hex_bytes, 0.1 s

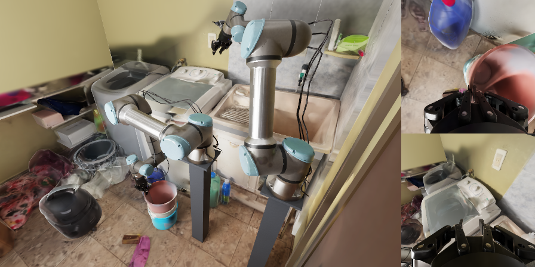R 108 250 1317, -29 79 54, 89 2 45, 46. L -396 1119 895, 15 99 -7, 98 -16 -9, 6. Camera 1442, 0 56 83, 100 0 0

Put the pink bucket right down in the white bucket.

800800800800800800789800800800800800800791
